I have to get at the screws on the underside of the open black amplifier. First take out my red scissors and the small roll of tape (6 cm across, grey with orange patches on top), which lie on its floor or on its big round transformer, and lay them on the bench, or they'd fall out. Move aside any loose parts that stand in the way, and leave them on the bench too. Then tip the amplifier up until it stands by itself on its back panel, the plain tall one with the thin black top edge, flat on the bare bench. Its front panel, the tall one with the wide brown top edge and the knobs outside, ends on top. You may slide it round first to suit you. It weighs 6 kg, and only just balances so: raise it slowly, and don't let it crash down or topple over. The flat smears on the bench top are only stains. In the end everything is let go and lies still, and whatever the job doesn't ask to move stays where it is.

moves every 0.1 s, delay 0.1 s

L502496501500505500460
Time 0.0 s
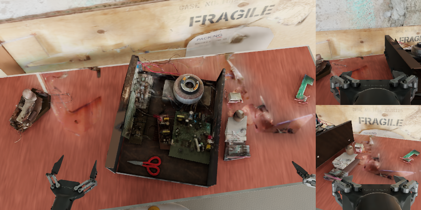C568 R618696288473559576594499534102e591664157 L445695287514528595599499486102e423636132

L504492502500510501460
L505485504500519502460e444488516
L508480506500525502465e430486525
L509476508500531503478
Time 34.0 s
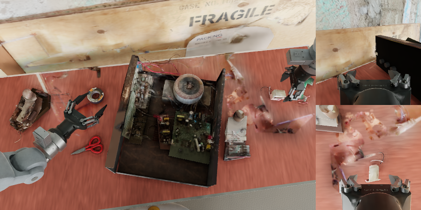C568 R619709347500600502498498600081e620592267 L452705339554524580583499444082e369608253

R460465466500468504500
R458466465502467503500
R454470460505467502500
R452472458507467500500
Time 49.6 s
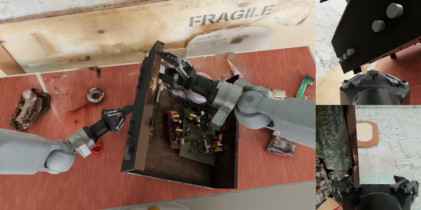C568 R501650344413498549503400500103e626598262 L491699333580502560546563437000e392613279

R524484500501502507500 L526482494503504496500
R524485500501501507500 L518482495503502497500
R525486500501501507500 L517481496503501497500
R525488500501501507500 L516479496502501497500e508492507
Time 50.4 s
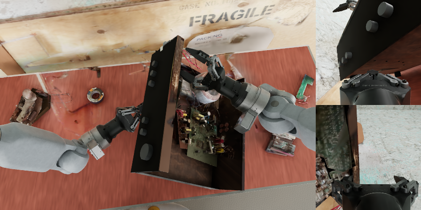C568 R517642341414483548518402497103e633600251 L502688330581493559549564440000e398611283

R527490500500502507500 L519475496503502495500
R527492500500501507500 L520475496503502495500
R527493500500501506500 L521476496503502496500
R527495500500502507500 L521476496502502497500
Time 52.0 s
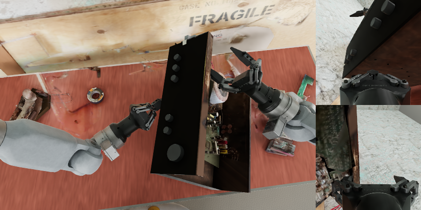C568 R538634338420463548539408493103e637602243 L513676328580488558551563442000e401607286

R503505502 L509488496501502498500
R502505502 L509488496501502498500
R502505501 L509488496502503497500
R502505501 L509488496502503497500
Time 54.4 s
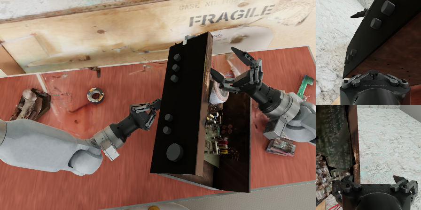C568 R539635339421463549538408493102e637602243 L513676328580488559552563442000e401607286

L510487496501502498500
L510487496501502497500
L509487495502503497500
L510487495502503497500
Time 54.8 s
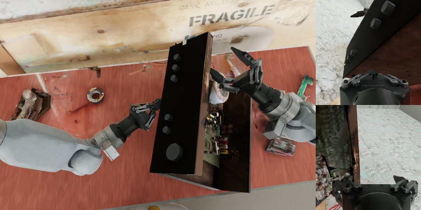C568 R539635339421463549538408493102e637602243 L513676328580489559552563442000e401607286

L510487495502503497500
L510487495501503497500
L510487495501503497500
R506501498501500501500 L511486495501503497500
R512501495501500502500 L513485495502503498500
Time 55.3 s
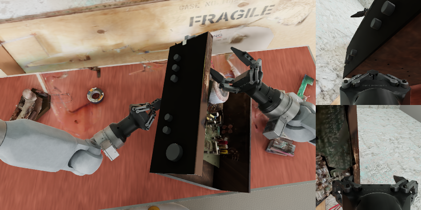C568 R539635338421463549539408493102e637603243 L513676328580488559552563442000e401607286

R522503493500500503500 L516483495502503498500
R529504492500501504500 L517482494501502497500
R533504492500501504500 L517483495501502497500
R532505491500501503500 L517483495501503498500
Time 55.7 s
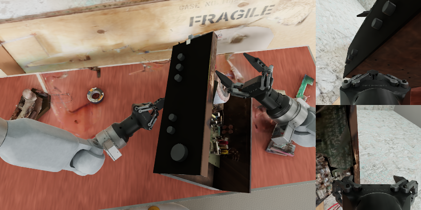C568 R547635334422459548543410493102e638604239 L515674328580488559552563442000e402607286

R523506493499504497500 L518483494502503498500e510493506
R514507494498506491500 L518482494502503498500
R508503491498507486500 L517483494501503498500
R506503490497509482500 L516485494501502498500
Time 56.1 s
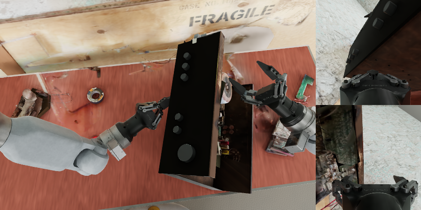C568 R555639331422470554532406494102e641605224 L519672328580488559551563442000e405605288

R505501488497509481500 L517485494502502498500
R503498488497509482500 L518485494501503497500
R500497488498508482500 L516486494501503498500
R497497486498507483500 L516486494501502498500
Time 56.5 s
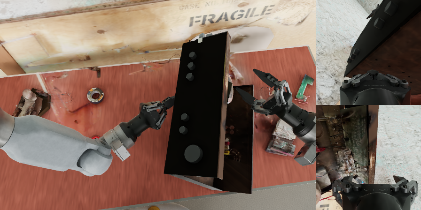C568 R557643327424494564506400498102e642608202 L521670327580488559552563442000e406605288

R494498485499505483500 L517486494501502498500
R491499484499503482500 L517486494501503498500
R488499484499502482500 L516488494501503499500
R486498484499501483500 L516488494e511495505
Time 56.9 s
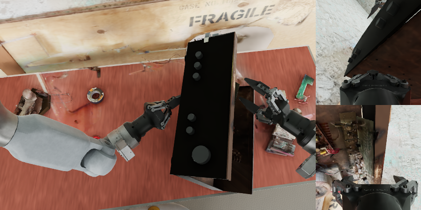C568 R555646321429517569480402504102e639613187 L525668327580487558552563442000e408604289

R486498485499500486500 L515489494e511496505
R487498487499499488500e498507496 L513490495
R492498493500500493500e499506499 L508493495
R496495499 L508493495
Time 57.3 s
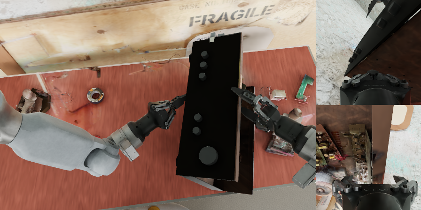C568 R550646316434532568461408507102e638615183 L527666326580487558552563442000e411603290

L507493496
L507493496
L507493496
L507494495
L507494495
L507493496
L507493496
L507493495
L507494495
L507493496
L507493496
R501500500500500498460 L508493495
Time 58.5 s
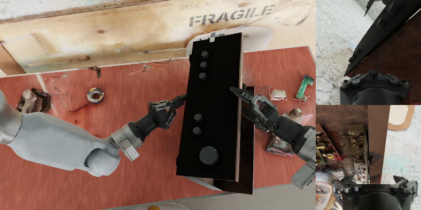C568 R549646316435533568461408506102e638616183 L527666326580487558552563442000e411603290

R502500499501501496460 L509493495
R503498499502502498460 L510492495
R504499499501502500460 L510492495
R506500500501503501460 L511492495
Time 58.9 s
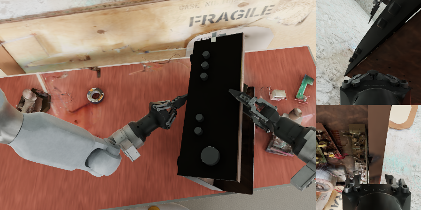C568 R550645315437534570458409506055e637616181 L528666326580487558552563442000e411603291

R507500499501503502460 L512492495
R506501498501501503466 L512492495
R505500498501500503468 L512493495
R506500498500500503468 L512493495
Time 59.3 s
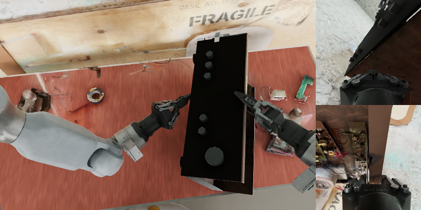C568 R553645315439531573460408505032e635618178 L530665326580487558552563442000e412603291

R506500498500500503468 L512493495
R509500498500499503490 L505495493
R512500497500499504490 L498496492
R518500497500500506490 L492498493
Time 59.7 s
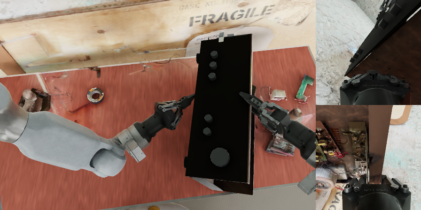C568 R557645315437528573464407504032e634619175 L532664324581486557551563442000e413602291

R521501496500500508490 L487501496
R523502496501500509490 L487501495
R523502497501500509490 L487501495
R523503497500500508490 L487501495
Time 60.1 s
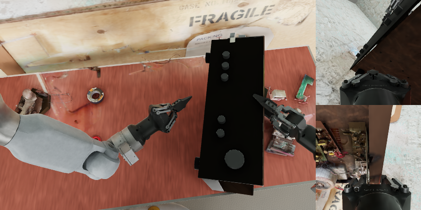C568 R565645313435520573474404503032e631620170 L528664322581486556551563442000e409602290

R523504497500500508490 L487501495
R524504497501500508490e499493496 L487501495
R524505497501500508490e501490499 L487501495
R523506497500500508490 L487501495e485504492
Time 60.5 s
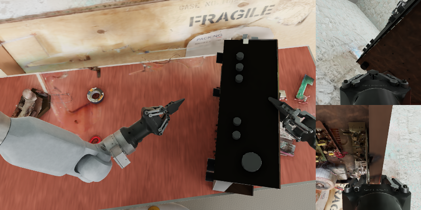C568 R574646312433511573485401501032e630620168 L522664321581486556551563442000e405601288

R523506497500500508490 L487501495e485504491
R519506498500500507490 L488502495
R514505498500500505490e505487506 L489502495
R510504499500500504490e507482508 L493501497
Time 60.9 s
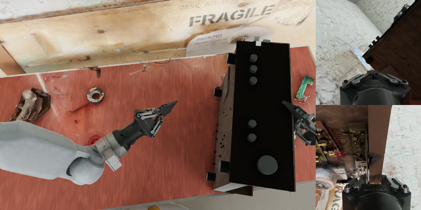C568 R582648311432503574495400500032e630619168 L517665319581486556551563442000e401602285

R508504499500500503490 L498500499
R507503499500499503490
R507503499
R505502499500499502490e506486509
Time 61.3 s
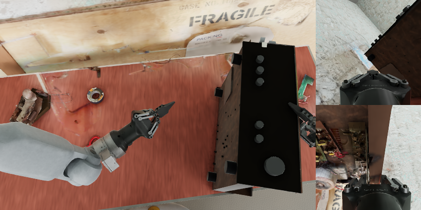C568 R586649310432500574499400499032e632615170 L516665319581486557551563442000e399602284

R505502499e506482509
R504503499 Le497504498
R504503500 Le497504498
R503502500
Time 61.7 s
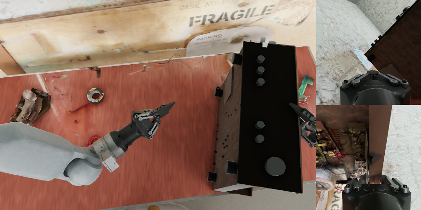C568 R586649310431499573500400499032e634611173 L516665319581486556551563441000e399602284

R503502500
R503502500
R503502500
R503502500
R503502500
R503502500
R503502500
R503502500
R503502500
R503502500
R503502500499501501540
R503502500499501501540
R503503499500501500538
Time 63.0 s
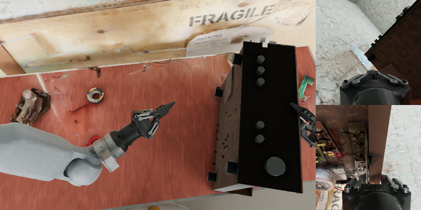C568 R587650310432498573501400499055e634611173 L516665319581486556551563441000e399602284

R501502499500500500519
R500501500500500500506
hold
hold
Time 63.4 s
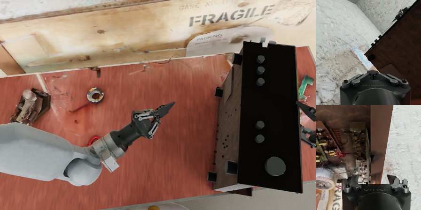C568 R587650310432498574501400499074e634611172 L516665319581486556551563441000e399602284

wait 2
R508500496500502500500
R517499492500504500500
R525499488500505500500
R528499487500506500500e492491484
R533496485500509500500e488488478
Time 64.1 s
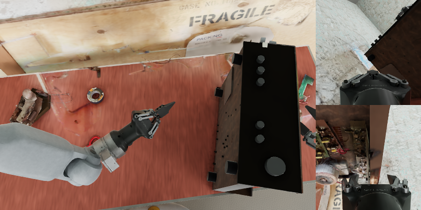C568 R595649306437498577502400498074e630610166 L516665319581486556551563441000e399602284

R536494484499510500500
R532492485500510500500
R526492487500509500500
R513495493500505500500
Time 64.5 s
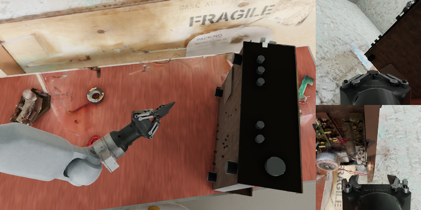C568 R607647300447498585501400499074e626607159 L516665319581486556551563441000e399602284

R504498498
hold
hold
hold
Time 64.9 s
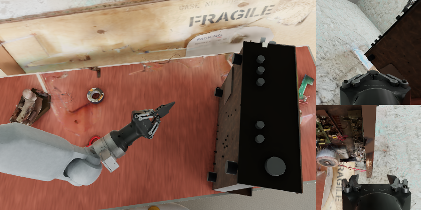C568 R609646299449498586501400499074e624607156 L516665319581486556551563441000e399602284

hold
hold
hold
hold
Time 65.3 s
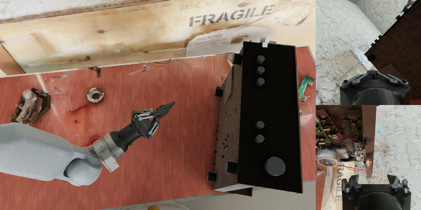C568 R609646299449498586501400499074e624607156 L516665319581486556551563441000e399602284

hold
hold
hold
hold
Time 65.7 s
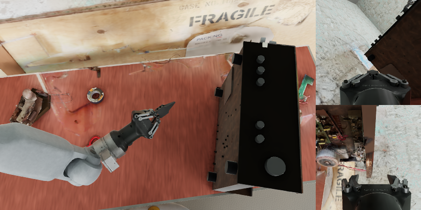C568 R609646299449498586501400499074e624607156 L516665319581486556551563441000e399602284

hold
hold
hold
hold
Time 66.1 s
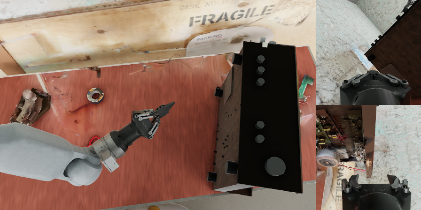C568 R609646299449498586501400499074e624607156 L516665319581486556551563441000e399602284

done
